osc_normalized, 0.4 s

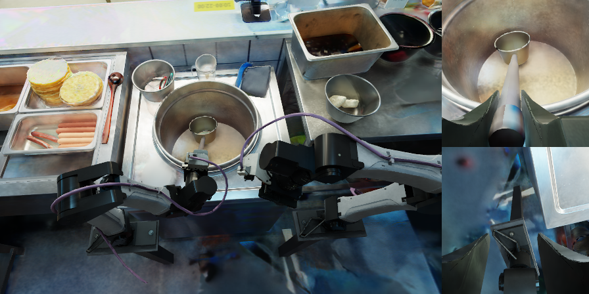R 43 -140 475, 8 35 -93, 96 -27 -1, 54. L 219 89 341, 97 -9 -21, -12 -99 -11, 24. Camera -171 20 1152, 48 -2 -88, -6 -100 -2

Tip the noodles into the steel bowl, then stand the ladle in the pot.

[0.000, 0.000, 0.000, 0.000, 0.000, 0.000, -0.28, -0.003, -0.039, 0.168, -0.092, -0.025, -0.004, 0.04]
